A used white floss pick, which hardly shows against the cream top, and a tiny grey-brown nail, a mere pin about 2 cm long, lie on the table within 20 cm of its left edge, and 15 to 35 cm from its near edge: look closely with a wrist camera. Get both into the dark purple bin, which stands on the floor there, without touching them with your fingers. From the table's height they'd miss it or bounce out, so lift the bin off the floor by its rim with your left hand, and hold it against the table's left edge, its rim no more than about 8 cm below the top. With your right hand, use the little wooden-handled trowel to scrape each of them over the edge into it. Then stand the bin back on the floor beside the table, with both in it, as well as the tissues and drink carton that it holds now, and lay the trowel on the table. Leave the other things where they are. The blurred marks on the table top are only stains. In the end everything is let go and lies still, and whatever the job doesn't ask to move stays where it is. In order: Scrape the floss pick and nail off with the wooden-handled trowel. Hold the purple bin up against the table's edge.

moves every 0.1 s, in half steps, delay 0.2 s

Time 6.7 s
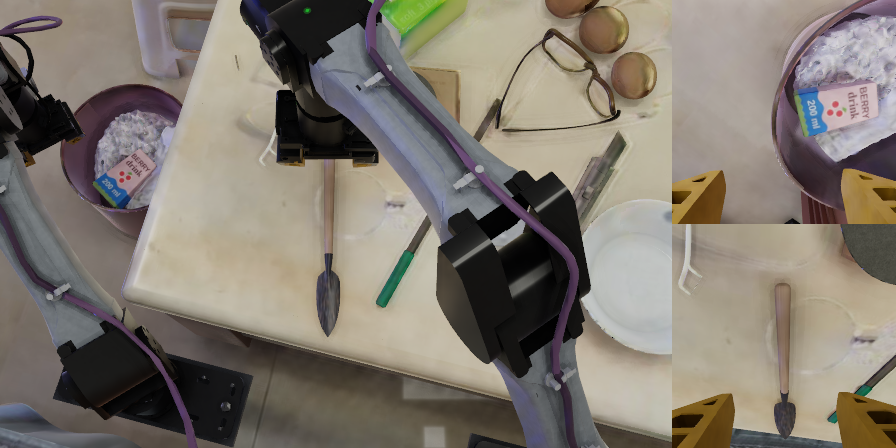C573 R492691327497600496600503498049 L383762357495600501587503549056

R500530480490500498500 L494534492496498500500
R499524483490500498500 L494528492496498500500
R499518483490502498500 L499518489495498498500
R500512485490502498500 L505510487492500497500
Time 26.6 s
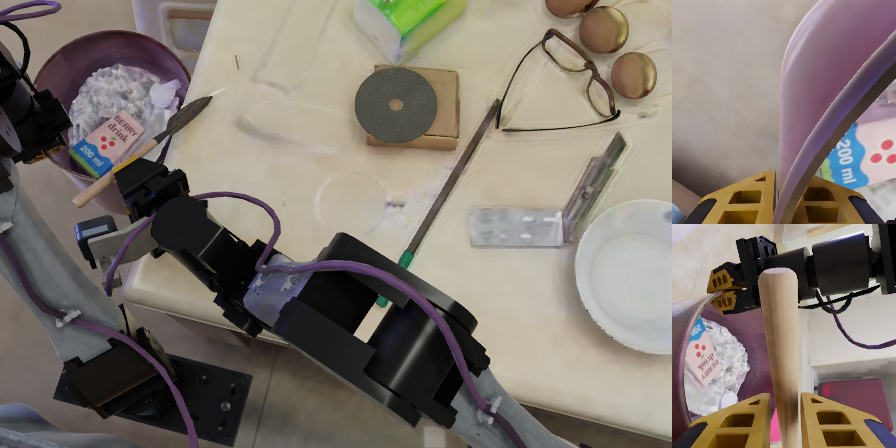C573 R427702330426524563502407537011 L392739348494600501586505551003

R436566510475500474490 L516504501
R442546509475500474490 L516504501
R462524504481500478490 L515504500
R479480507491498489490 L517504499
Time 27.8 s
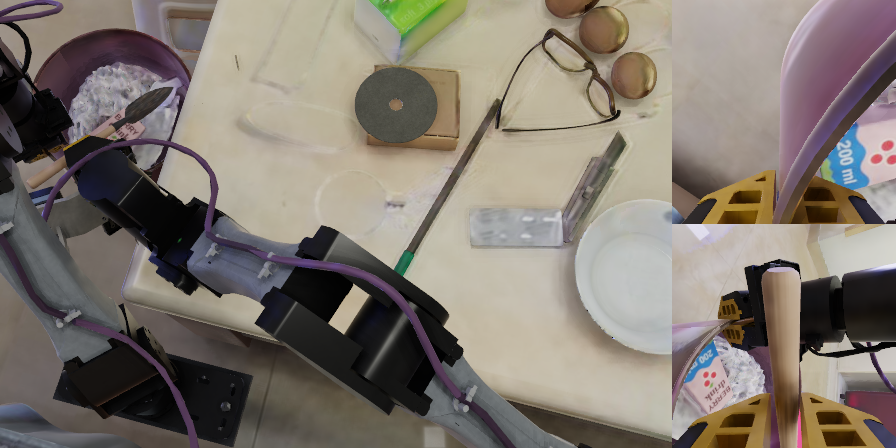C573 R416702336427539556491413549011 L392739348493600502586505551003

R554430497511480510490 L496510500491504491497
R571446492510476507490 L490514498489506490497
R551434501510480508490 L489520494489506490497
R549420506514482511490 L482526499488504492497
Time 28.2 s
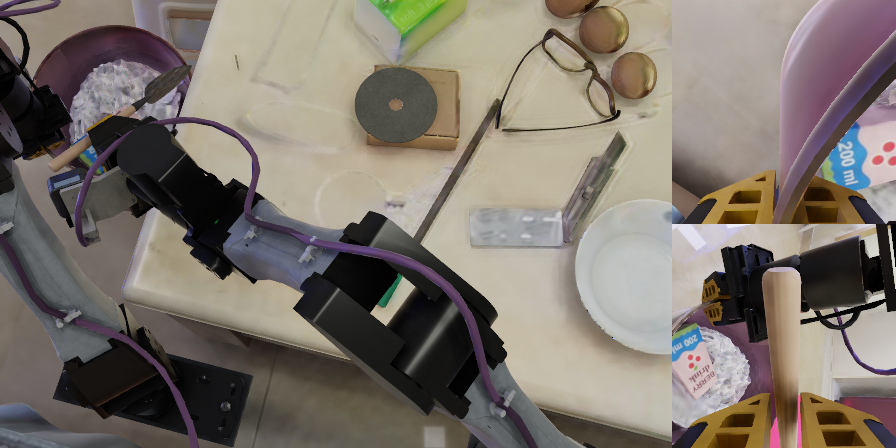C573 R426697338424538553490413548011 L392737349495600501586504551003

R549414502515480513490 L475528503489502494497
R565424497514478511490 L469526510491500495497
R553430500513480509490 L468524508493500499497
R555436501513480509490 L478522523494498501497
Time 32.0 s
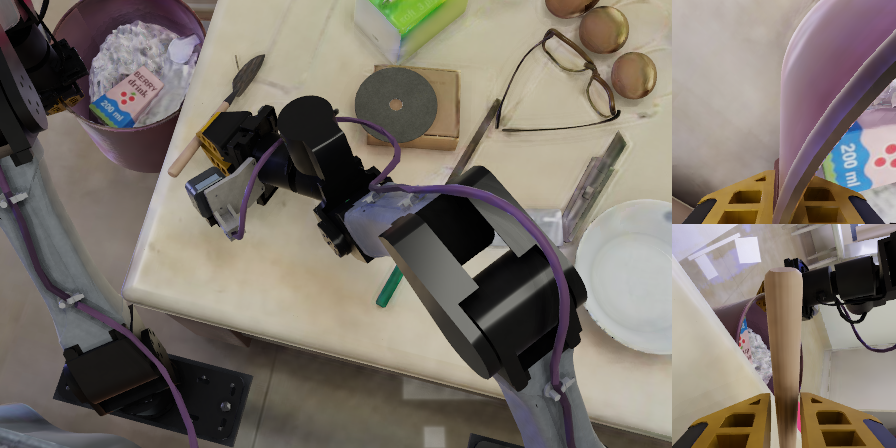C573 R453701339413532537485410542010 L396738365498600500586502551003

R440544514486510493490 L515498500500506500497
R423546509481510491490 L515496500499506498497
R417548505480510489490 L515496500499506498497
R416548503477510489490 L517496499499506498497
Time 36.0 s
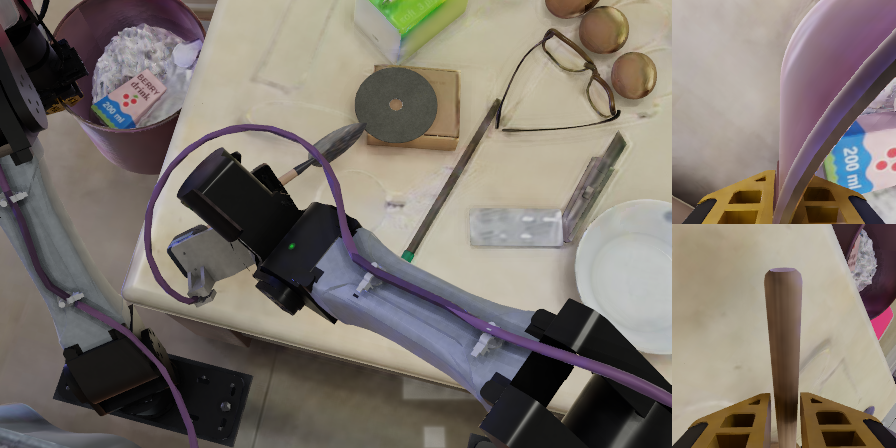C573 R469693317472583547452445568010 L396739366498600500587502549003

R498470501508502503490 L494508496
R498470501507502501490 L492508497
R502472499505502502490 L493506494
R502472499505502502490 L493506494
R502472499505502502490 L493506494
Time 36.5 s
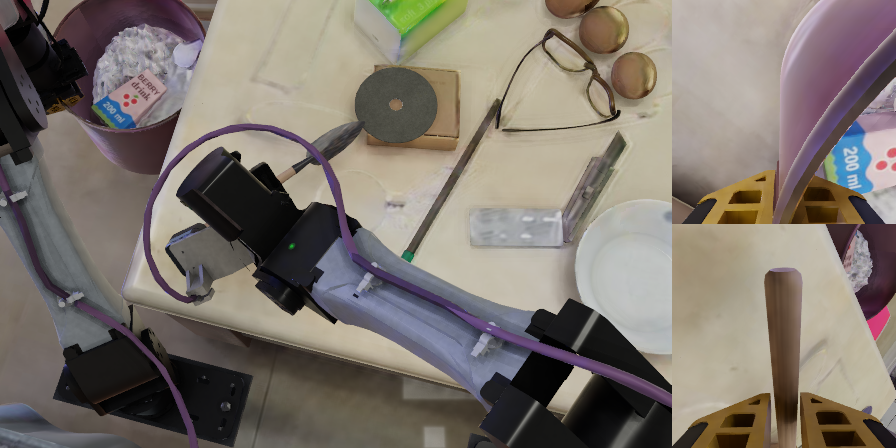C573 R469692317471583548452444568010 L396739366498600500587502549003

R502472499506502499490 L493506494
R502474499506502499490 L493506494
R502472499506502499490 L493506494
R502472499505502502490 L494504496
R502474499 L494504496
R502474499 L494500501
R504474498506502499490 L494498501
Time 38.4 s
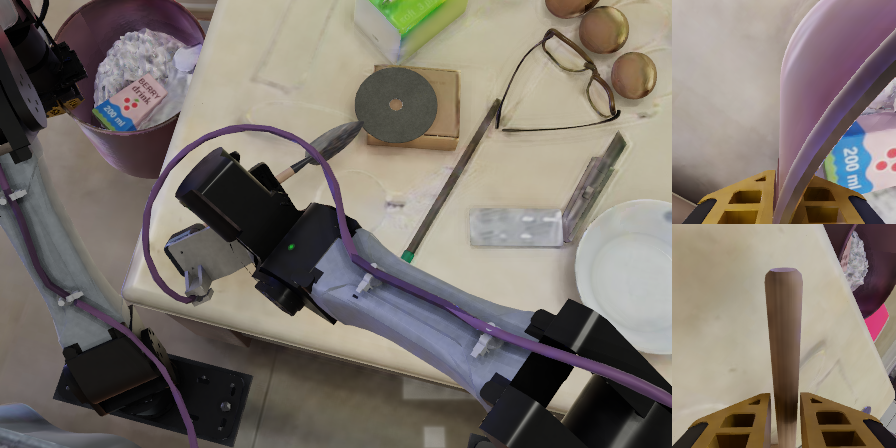C573 R469692317470582548453444568010 L396740365499600498587502549003

R540532462457526469490 L418536518505498506497
R544542458451528465490 L419546526513498509497
R541534459458524471490 L440540523514498511497
R540526457461522472490 L457552517514498511497
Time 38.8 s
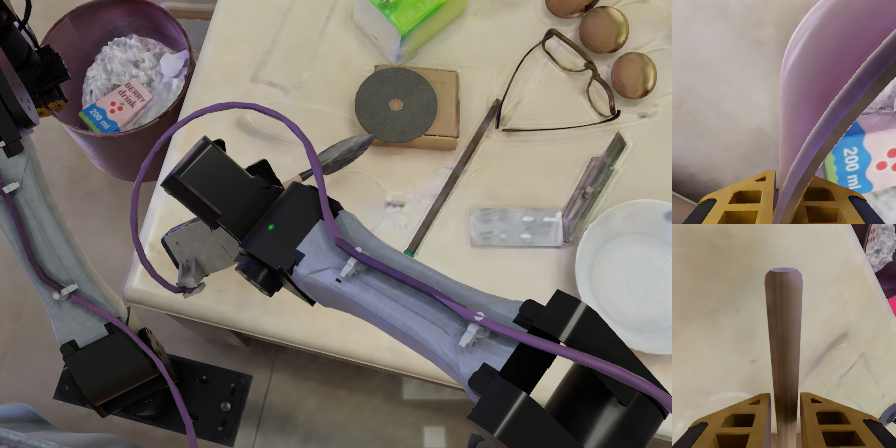C573 R470693316481590539456456578010 L388745366501600495588501547003

R538520458461520474490 L466560513515498513497
R535518462461520474490 L469572505515498513497
R535516466468516477490 L474558501511496510497
R541516464467518476490 L473566490509496509497
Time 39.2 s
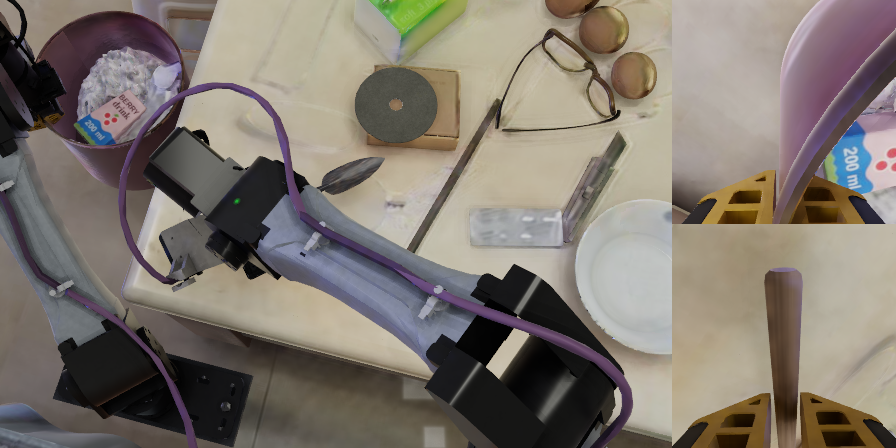C573 R471697313490595528459470586010 L384753365501600496588501547003

R542516463463520473490 L473572488509496509497
R539516465463520473490 L473574488509496509497
R538524467463520473490 L473584484509496509497
R540528466464518475490 L471586485509496509497
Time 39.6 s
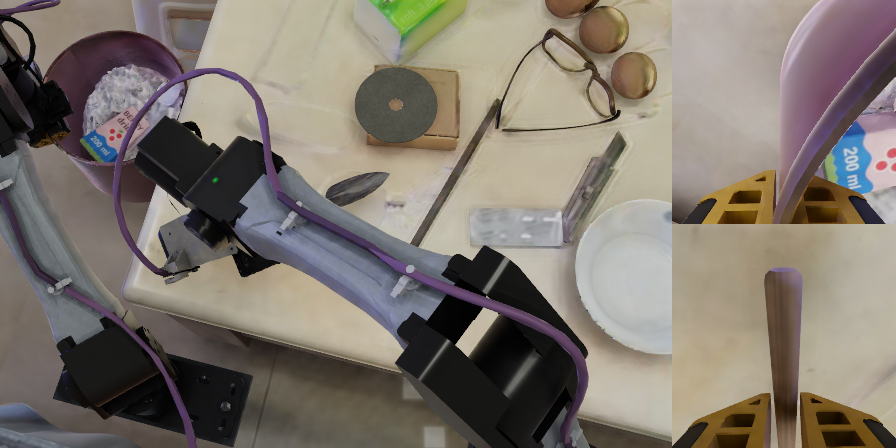C573 R472700312498599516464485592010 L383764362500600498588501547003

R536524468468516477490 L471576489509496511497
R526540479479512483490 L471572494509496511497
R515556489489508490490 L468568502509496511497
R514546492492506493490 L467546511512496512497
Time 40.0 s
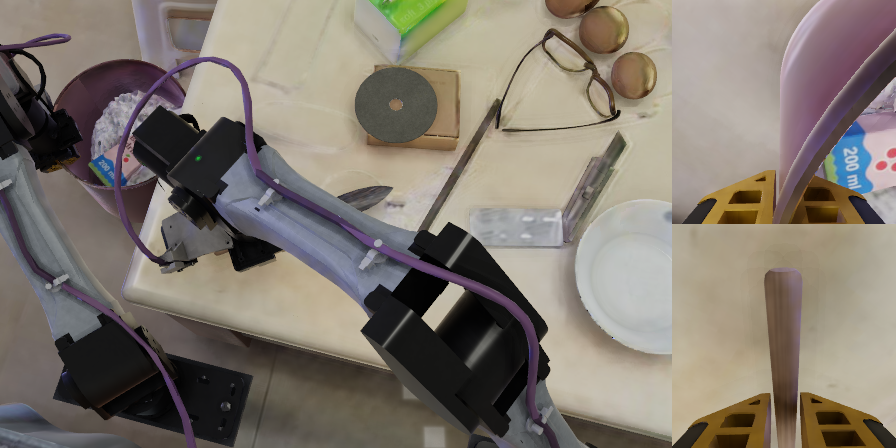C573 R472705311504600506469496595010 L383776358501600497588501547003

R516546491492506493490 L468538517511494510497
R520544486491504491490 L471532518509494511497
R525540482491504489490 L471528522509494511497
R530538480490504487490 L475524518509494509497
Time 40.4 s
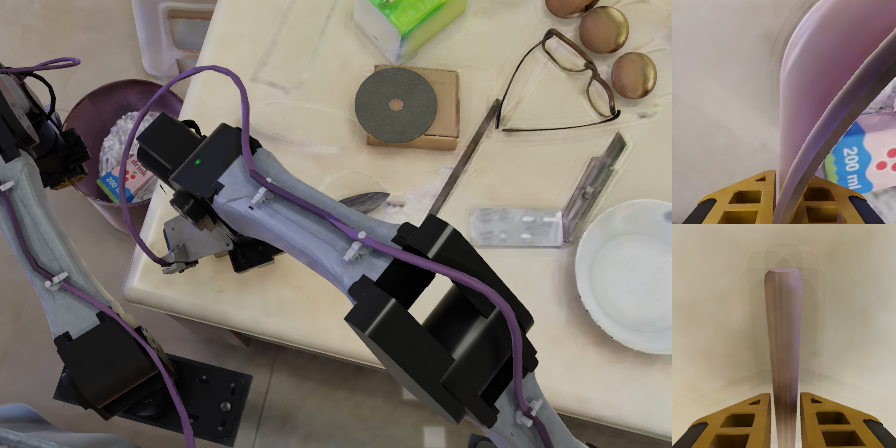C573 R471711312504600504470497595010 L383787355501600496588501547003

R529528478489502485490 L484512508506494508497
R529522478489500485490 L488508499502494508497
R529522478489500485530 L489508496502494508540
R529522478489500485530 L489508496502494508540
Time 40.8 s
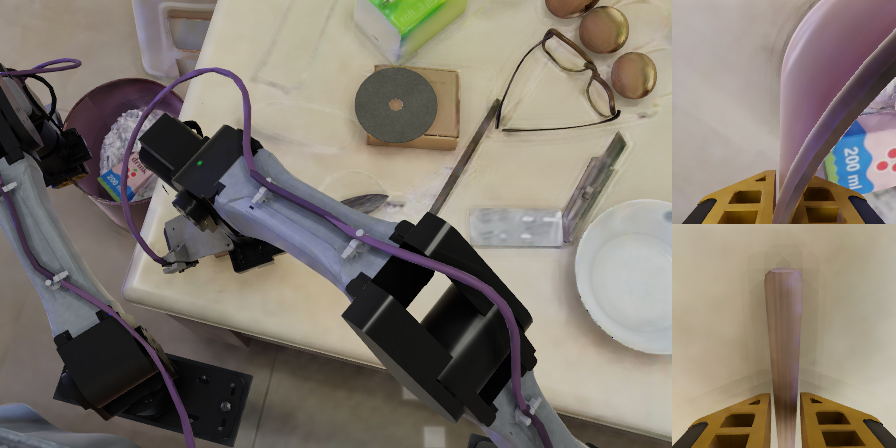C573 R471712312503600504470497595010 L382790356501600498588500547003

R528522479489500485523 L489508496502494508540
R529520478489500485500 L488508497500494509514
R528518479489500485500 L487506495500494509507
R528516479490500487500 L487508495500494509500
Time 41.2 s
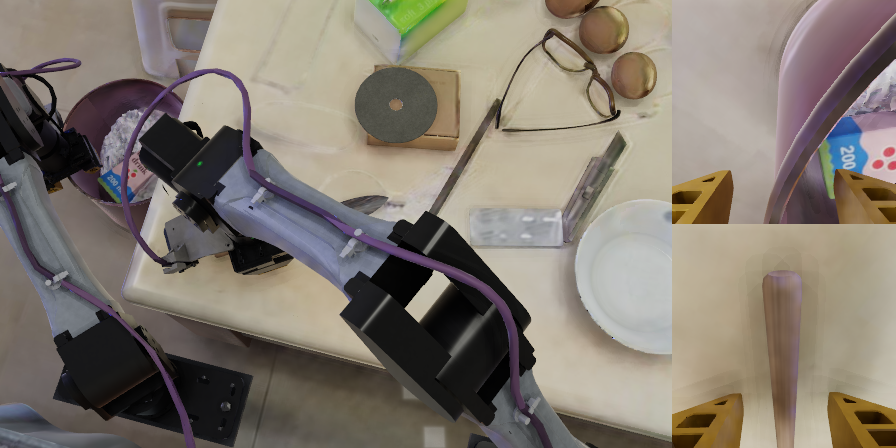C573 R471713312503600504470497595039 L382790356502600498588499547052

R528516479490500487500 L487508495500494509500
R528516479490500487500 L487508495500494509500
R533500476489502485500 L483490497501494511500
R537486474488504483500 L479472497501494511500
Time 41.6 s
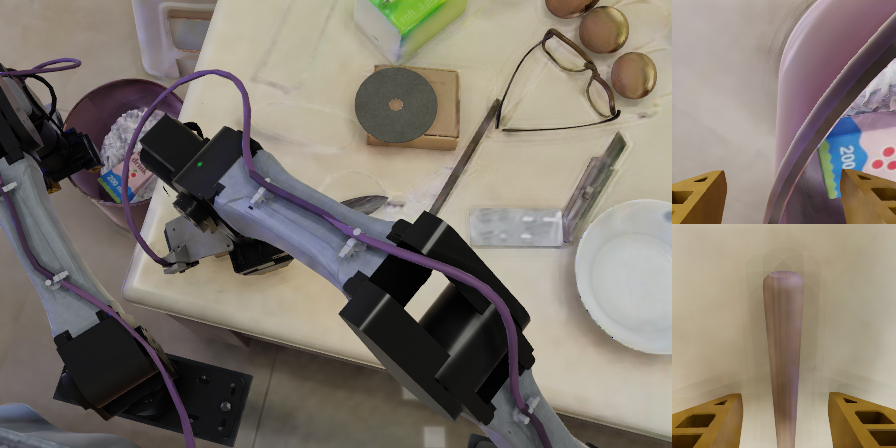C573 R471713312503600504470497595040 L382790356502600498588499547055

R538466472488504483500 L484446490497494508500
R538448472488504483500 L483416492497494508500
R533424476492504486540 L477382517506494513538
R528402480492504488540 L472362539515492519538
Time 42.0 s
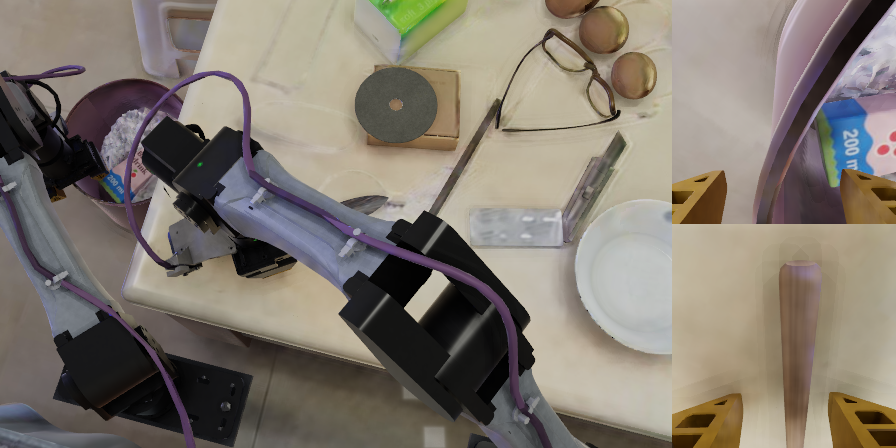C573 R473713311506600502470500595040 L385790352504600495588499547055

R528384480493504490534 L480356551524492524520
R531370477493504490514 L487358554532490527500
R533372476493504490507 L502366552533490529500
R535376475493504490500 L510368550533492529500
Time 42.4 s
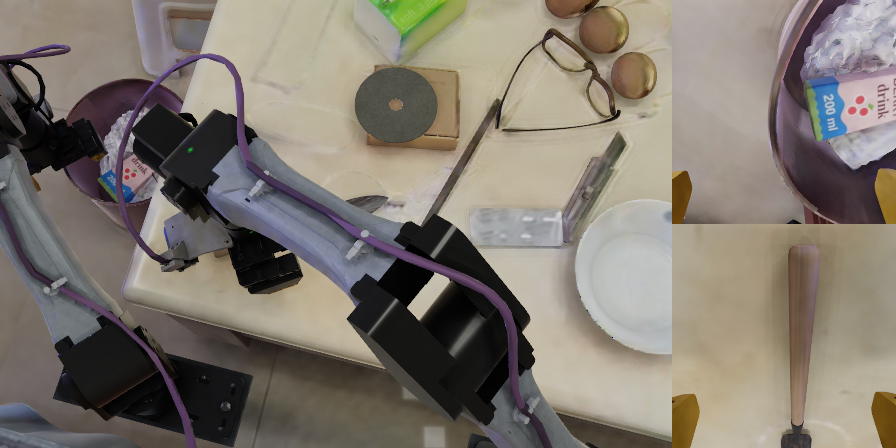C573 R473705311508600500470503595089 L385773354502600499588499548092

R533402476494504492500 L502394547529492524500
R533426476494504492500 L490420540523492522500
R533446476493504490500 L482444533518490520500
R527450481497504493500 L485456520514490516500
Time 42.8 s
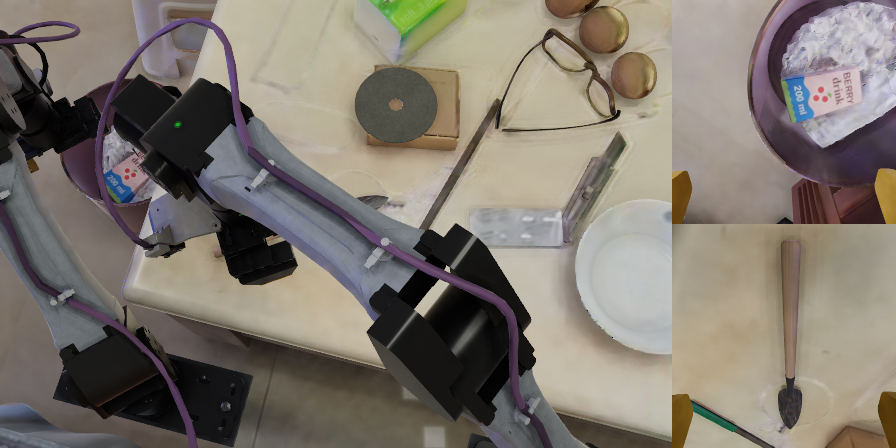C573 R472694311508600500470502595092 L390758356497600507588499547092

R518456487498502496500 L488464517511492515500
R514464492501502497500 L484468518508494514500
R510468493502500499500 L482472519508496514500
R510468493 L481472520508496514500
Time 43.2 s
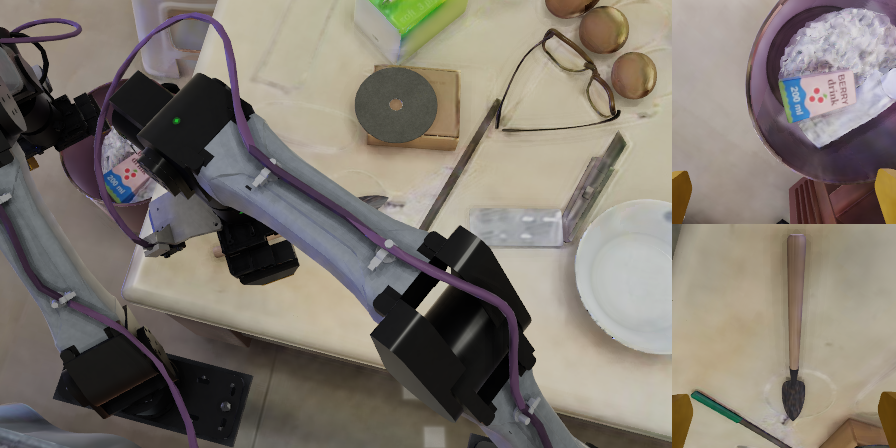C573 R473691311509600499470503595092 L391756356496599509588499548092

R510468493 L481472520508496514500
R512468492 L481472520508494514500
R512468492 L479472521508494514500
R510468493 L479472521508494514500
R510468493 L479472521508494514500
R510468493 L479472521509496516500
R510468493 L479472521508494514500
R510468493 L479472521508494514500
R512470492 L479472521508494514500
R512476492 L479472521509496516500
R510484493 L479472521508494514500
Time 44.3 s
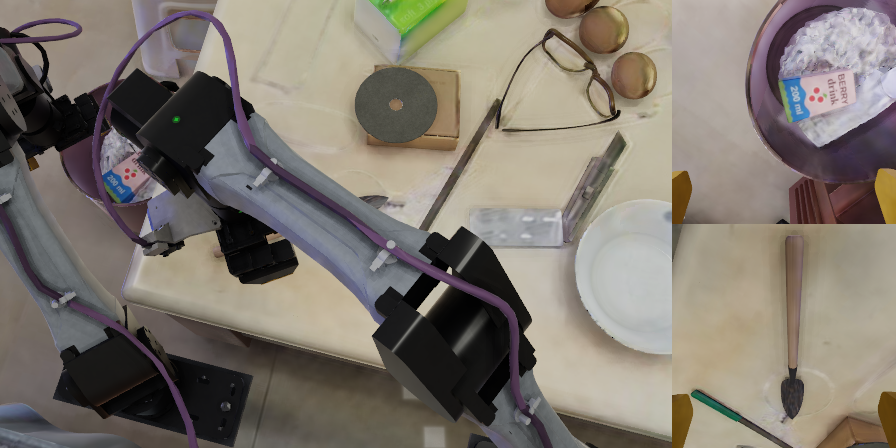C573 R473691311509600500470503595092 L391756356496599509588499548092

R506494495 L482472519508496514500
R507496497 L482472519508496514500
R505496497 L482472519508496514500
R505498497 L482472519508496514500
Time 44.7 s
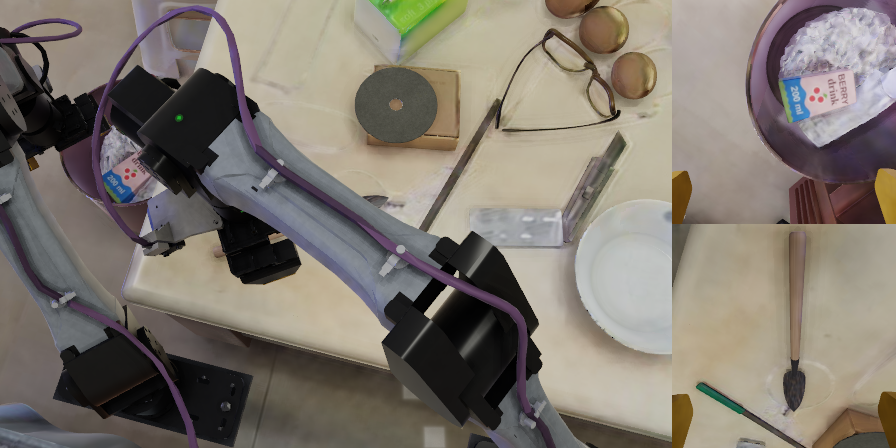C573 R473688310508600500470502595092 L391756356496599509588499548092

R505498497 L482472519508496512500
R505498497 L484476518507496510500
R505498497 L488486512505496506500
R505498497 L494494505503496505500
R505498497 L495496504
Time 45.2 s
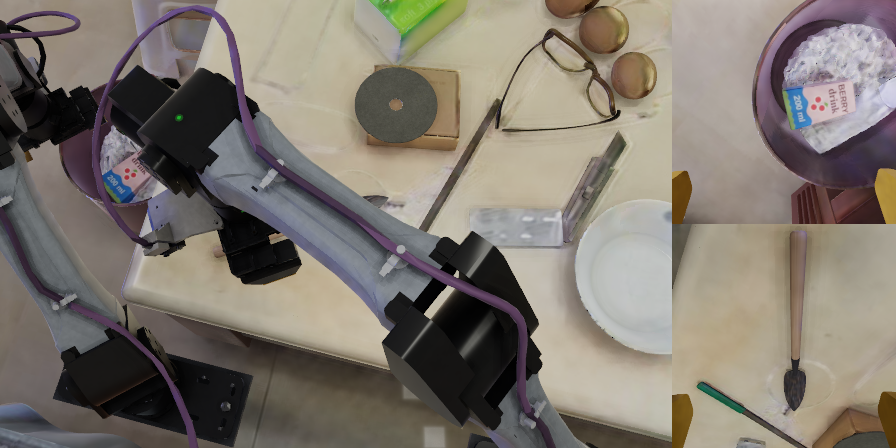C573 R473688310508600500470503595092 L389753358492599512588501548092

R505498497 L495496503
R504498498 L495496503
L495496503
L496496502
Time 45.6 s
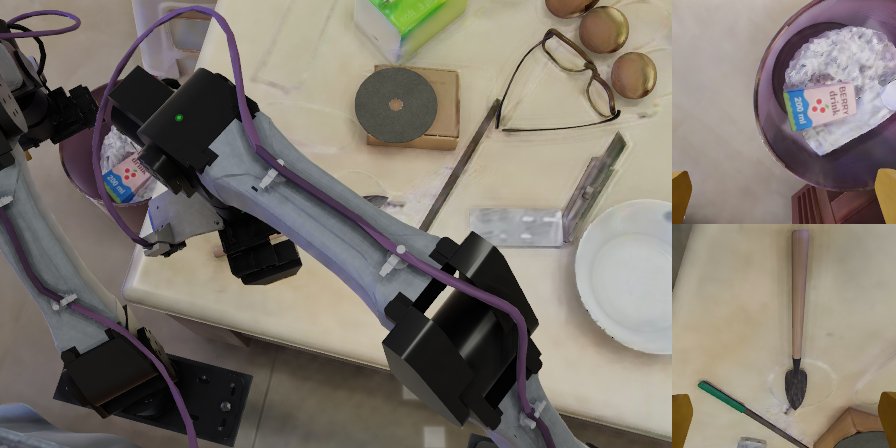C573 R474688310509600500470503595092 L389753358491599512587502548092

L496496502
L496496502
L496496502
L496496502
L496496502
L497496503
L497498503
hold
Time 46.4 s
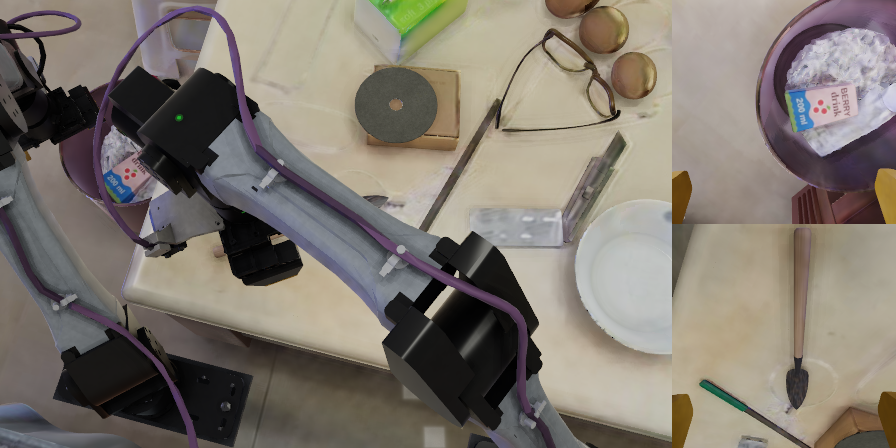C573 R474688310509600499470503595092 L389753358490599512587503549092

hold
hold
hold
hold
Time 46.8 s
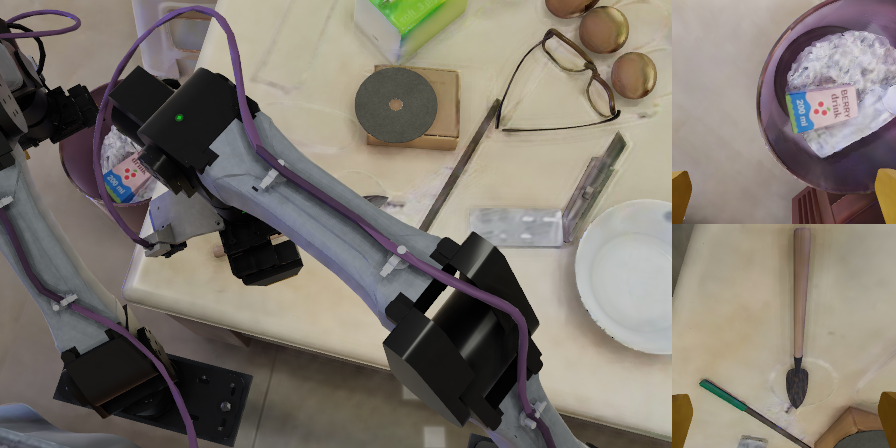C573 R474687310509600499470503595092 L389753359490599512587503549092

hold
hold
hold
hold
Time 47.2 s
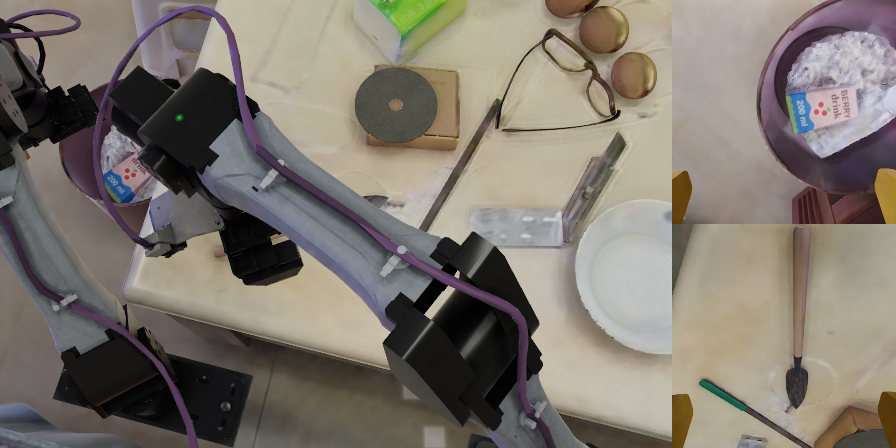C573 R474687310509600500470503595092 L389753359490599512587503549092

hold
hold
hold
hold
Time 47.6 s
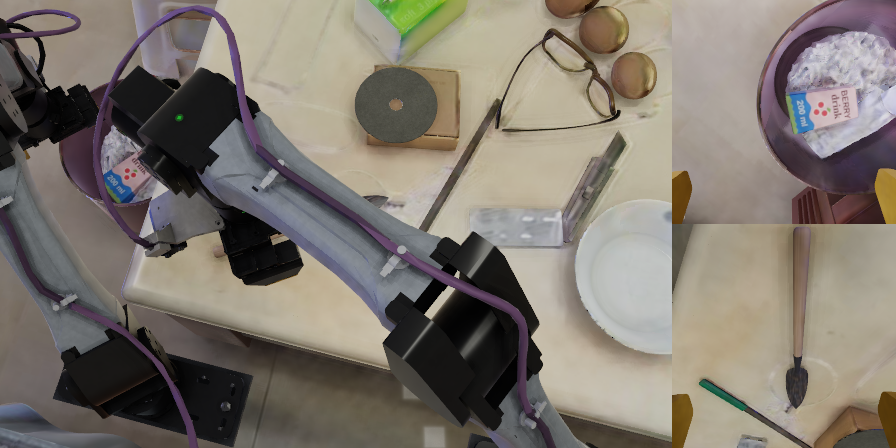C573 R474687310509600500470503595092 L389753359490599512587503549092

done
